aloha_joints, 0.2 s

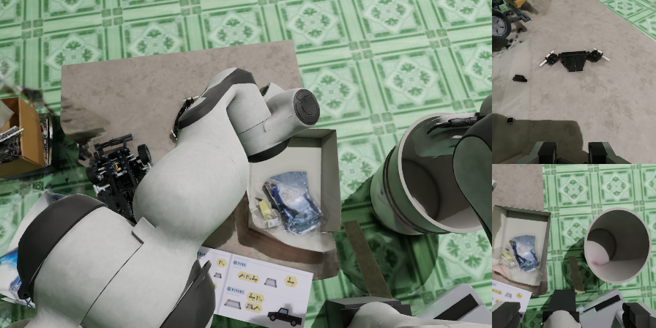R joints -3 -45 -4 -143 -4 99 40, 317 -357 439, 1 -2 -100, 1 -100 2, 78. L joints -53 32 15 -110 28 132 -77, 509 -16 113, 23 43 -87, 88 -48 0, 23. Camera 150 -1 989, 29 -2 -96, -8 -100 0
[-0.931, 0.566, 0.269, -1.921, 0.492, 2.306, -1.341, 0.30, -0.047, -0.779, -0.066, -2.501, -0.063, 1.733, 0.690, 1.00]

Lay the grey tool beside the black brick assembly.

[-0.892, 0.587, 0.267, -1.910, 0.465, 2.343, -1.292, 0.25, -0.047, -0.779, -0.066, -2.501, -0.063, 1.733, 0.690, 1.00]
